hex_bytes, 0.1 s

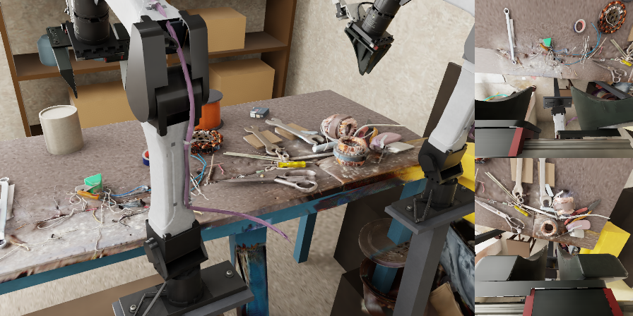R 316 318 1046, -28 90 34, 78 1 62, 21. L -257 264 764, -22 88 43, 89 0 46, 87. Camera 570, 0 48 88, 100 0 0

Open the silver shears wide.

7E27698668307F579AC49800800800800800800000
